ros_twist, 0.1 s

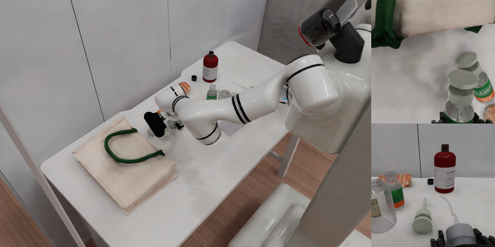R 353 -211 24, 91 15 -39, 17 -99 1, 52. L 448 190 66, 35 -36 -86, 90 -14 42, 45. Camera -168 789 974, 47 -50 -73, -73 -68 0

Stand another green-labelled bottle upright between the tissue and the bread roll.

right_twist: {linear: {x: 0.000, y: 0.000, z: 0.000}, angular: {x: 0.00, y: 0.00, z: 0.00}}
right_gripper: {position: 0.051}
left_twist: {linear: {x: -0.001, y: -0.056, z: 0.014}, angular: {x: 0.26, y: -0.48, z: -0.49}}
left_gripper: {position: 0.000}
